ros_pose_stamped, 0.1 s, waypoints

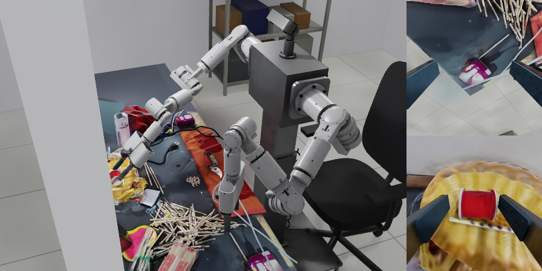R 705 -108 84, 72 6 -69, 9 -100 1, 64. L 414 438 230, -3 1 -100, -62 -78 1, 94. Camera 869 1410 1292, -28 -78 -56, -94 34 0
right_pose: {position: {x: 0.7052, y: -0.1077, z: 0.0842}, orientation: {x: -0.919, y: -0.042, z: -0.391, w: 0.014}}
right_gripper: {position: 0.0643}
left_pose: {position: {x: 0.4138, y: 0.4380, z: 0.2297}, orientation: {x: 0.943, y: -0.331, z: -0.015, w: 0.002}}
left_gripper: {position: 0.0940}

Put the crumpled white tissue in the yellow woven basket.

right_pose: {position: {x: 0.6995, y: -0.1103, z: 0.0950}, orientation: {x: -0.920, y: -0.044, z: -0.389, w: 0.013}}
left_pose: {position: {x: 0.4125, y: 0.4380, z: 0.2285}, orientation: {x: 0.943, y: -0.331, z: -0.015, w: 0.002}}
